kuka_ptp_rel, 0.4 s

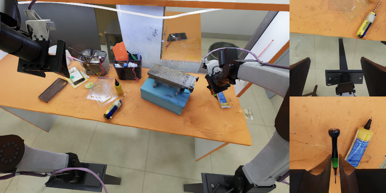R joints 5 108 76 -34 2 -21, 412 -293 51, 41 1 -91, 39 -91 17, 13. L joints 11 86 111 -88 5 10, 276 355 302, 47 0 -88, 0 -100 0, 87. Camera -21 8 624, 56 8 -83, 8 -100 -4

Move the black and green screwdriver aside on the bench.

R: PTP_REL {A1 -6.03, A2 -20.11, A3 -21.43, A4 -1.07, A5 -3.26, A6 -14.19}
R: GRIP(0.0)
